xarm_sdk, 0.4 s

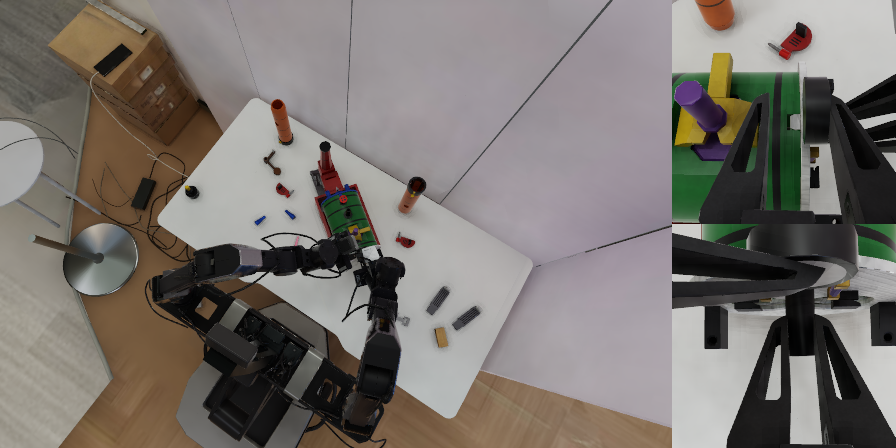R 384 -124 140, 43 56 -71, 78 -63 -3, 15. L 400 -91 186, 70 -51 -50, -61 -79 -3, 31. Camera 165 -159 1323, 22 14 -97, 53 -85 0
right.set_servo_cartesian([384.4, -124.3, 140.5, -177.8, -44.6, 49.4])
right.set_gripper_position(129)
left.set_servo_cartesian([399.7, -91.2, 185.6, -176.2, -60.2, -40.7])
left.set_gripper_position(272)

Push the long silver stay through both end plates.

right.set_servo_cartesian([387.6, -120.7, 142.1, -178.6, -45.4, 50.5])
right.set_gripper_position(98)
left.set_servo_cartesian([397.1, -94.0, 185.7, -177.9, -60.2, -40.2])
left.set_gripper_position(273)
